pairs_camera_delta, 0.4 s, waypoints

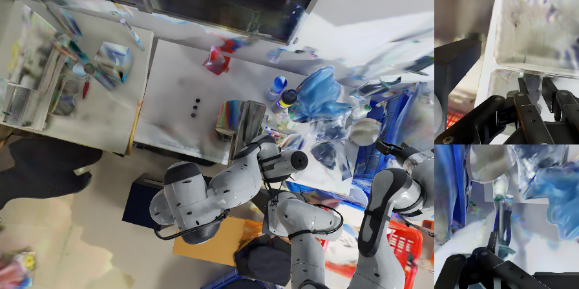R 637 -8 958, 8 -42 91, -98 -18 0, 88. L 270 85 1243, -5 8 100, 0 -100 8, 23. Camera 1326, 0 -8 -100

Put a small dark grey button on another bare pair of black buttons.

R: position x=+0 y=+0 z=+0 | L: position x=+1 y=+1 z=+8 rotation rx=+0.0 ry=+0.2 rz=+0.1 grip=-1
